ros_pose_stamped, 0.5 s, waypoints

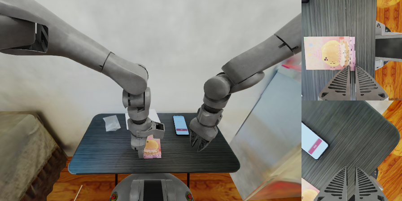R 222 -203 59, 0 0 -100, -77 -64 0, 23. L 206 56 20, 1 0 -100, -100 1 -1, 13. Base. Camera -112 23 575, 81 -2 -59, -1 -100 1
right_pose: {position: {x: 0.2222, y: -0.2029, z: 0.0589}, orientation: {x: 0.906, y: -0.423, z: 0.002, w: 0.000}}
right_gripper: {position: 0.0234}
left_pose: {position: {x: 0.2060, y: 0.0556, z: 0.0201}, orientation: {x: -0.705, y: 0.709, z: -0.003, w: 0.001}}
left_gripper: {position: 0.0128}
base: {forward: 0.0000, left: 0.0000, turn_left: 0.000}

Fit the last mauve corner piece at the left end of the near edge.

right_pose: {position: {x: 0.2223, y: -0.2028, z: 0.0589}, orientation: {x: 0.906, y: -0.424, z: 0.002, w: 0.000}}
right_gripper: {position: 0.0236}
left_pose: {position: {x: 0.2049, y: 0.0576, z: 0.0201}, orientation: {x: -0.704, y: 0.710, z: -0.003, w: 0.001}}
left_gripper: {position: 0.0321}
